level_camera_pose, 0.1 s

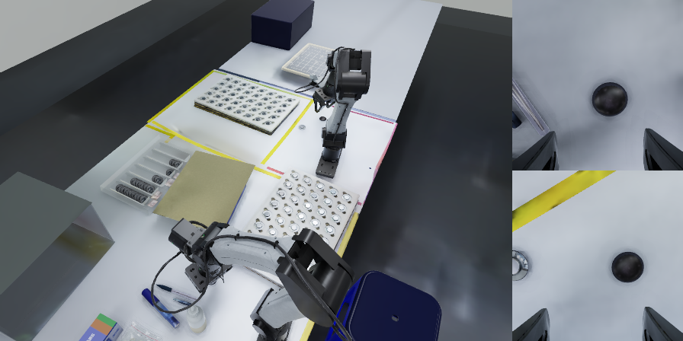R 276 804 1122, -15 97 18, 84 3 54, 58. L -128 826 390, -15 97 18, 74 -1 67, 56. Camera 888, 0 73 69, 100 0 0
R569701530485597518584503554058 L468707348485597518574499567056

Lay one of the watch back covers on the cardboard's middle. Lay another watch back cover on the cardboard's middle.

R571707533487597521587501550056 L467707348484597519576500565056
